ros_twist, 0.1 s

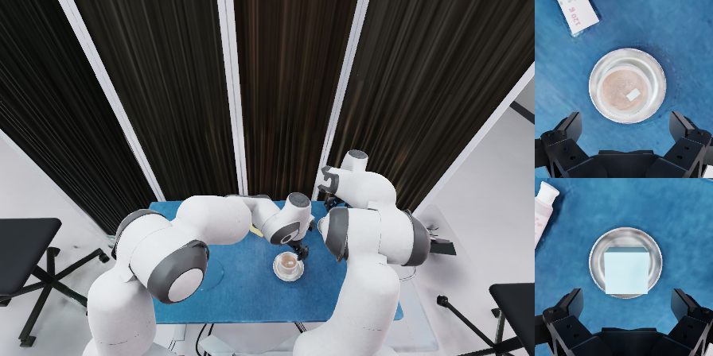R 604 -400 159, -1 1 -100, 29 -96 -1, 85. L 400 -164 145, 0 0 -100, -67 -74 0, 85. Camera -112 -38 1089, 70 -3 -71, -2 -100 3

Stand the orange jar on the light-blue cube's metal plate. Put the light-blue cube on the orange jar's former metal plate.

right_twist: {linear: {x: 0.000, y: 0.000, z: 0.000}, angular: {x: 0.00, y: 0.00, z: 0.00}}
right_gripper: {position: 0.085}
left_twist: {linear: {x: 0.000, y: 0.000, z: 0.000}, angular: {x: 0.00, y: 0.00, z: 0.00}}
left_gripper: {position: 0.085}
